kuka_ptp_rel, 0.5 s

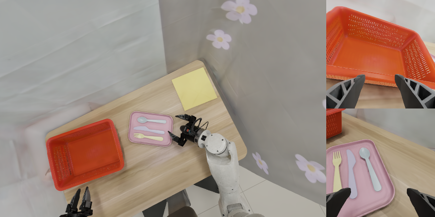R joints -105 -87 109 -127 -34 43 70, 378 -202 101, 64 40 -66, 54 -84 1, 82. L joints 119 -73 -128 -128 -23 59 -44, 341 300 146, 73 -39 -56, -23 -91 34, 44. Camera 390 -148 906, 11 -6 -99, -52 -85 0

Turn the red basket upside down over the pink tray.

R: PTP_REL {A1 -2.74, A2 -4.10, A3 16.58, A4 -5.66, A5 5.26, A6 2.61, A7 -0.18}
R: GRIP(82.4)
L: PTP_REL {A1 3.69, A2 -5.97, A3 -0.43, A4 3.97, A5 -39.63, A6 -0.06, A7 25.29}
L: GRIP(30.5)
